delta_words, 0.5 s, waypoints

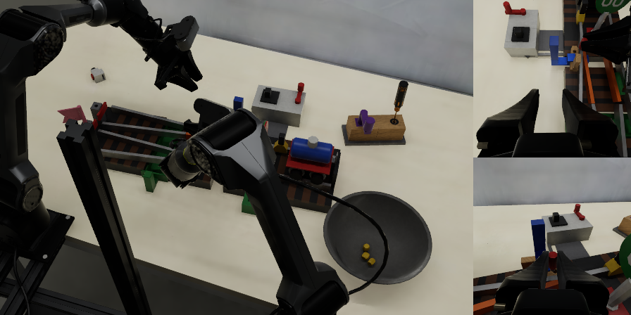R -6 869 789, 45 36 82, 88 -1 -48, 10. L -96 828 885, 63 76 -14, -22 1 -98, 30. Camera 960, 0 78 63, 100 0 0

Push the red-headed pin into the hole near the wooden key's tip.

R right 6 down 2 away 5 tipaway 1 cw 3 close 10 L right 0 tipaway 0 close 1
